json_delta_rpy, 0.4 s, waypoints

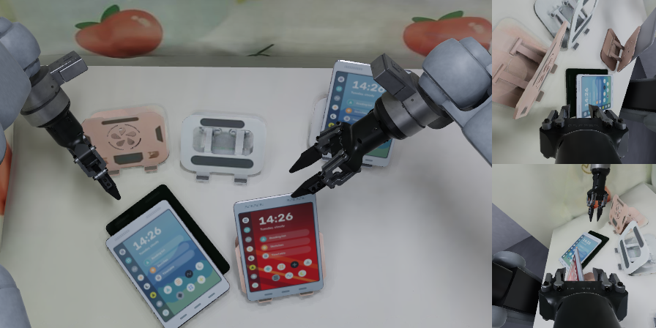R 403 -60 195, -35 74 -58, 86 0 -52, 55. L 423 247 75, -51 -44 -74, -59 -44 68, 39. Camera 94 18 1256, 30 0 -95, 0 -100 0

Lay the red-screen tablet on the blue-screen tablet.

{"right": {"position": {"x": -10.5, "y": 16.0, "z": -10.1}, "rotation": {"roll": 0.5, "pitch": 6.1, "yaw": 10.0}, "grip": 0.53}, "left": {"position": {"x": 0.0, "y": 0.1, "z": 0.0}, "rotation": {"roll": 0.0, "pitch": 0.0, "yaw": 0.1}, "grip": 0.40}}
